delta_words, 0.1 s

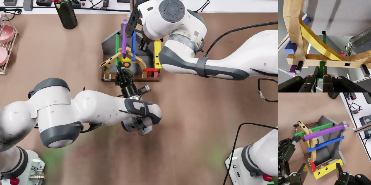R 30 749 626, -18 87 45, 34 -37 86, 61. L -86 943 622, -37 -32 87, -67 74 -1, 11. Camera 1147, 1 89 45, 100 -1 0

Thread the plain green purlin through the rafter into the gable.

R right 0 close 1 L left 2 up 1 away 1 cw 1 close 11
